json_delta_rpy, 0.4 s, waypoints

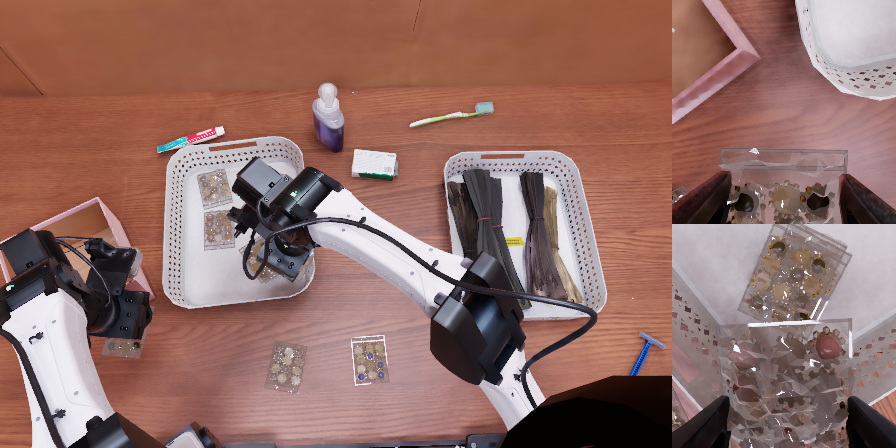R 318 128 113, 9 18 -98, 86 -51 -1, 52. L 217 371 133, 20 -6 -98, -13 -99 4, 52. Camera 6 58 896, 42 -1 -91, -3 -100 0

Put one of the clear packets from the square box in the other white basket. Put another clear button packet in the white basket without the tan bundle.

{"right": {"position": {"x": 31.2, "y": 45.9, "z": -39.5}, "rotation": {"roll": 1.8, "pitch": -2.3, "yaw": -23.8}, "grip": 0.13}, "left": {"position": {"x": 33.9, "y": -21.4, "z": -12.4}, "rotation": {"roll": -0.2, "pitch": 1.9, "yaw": 3.8}, "grip": 0.11}}
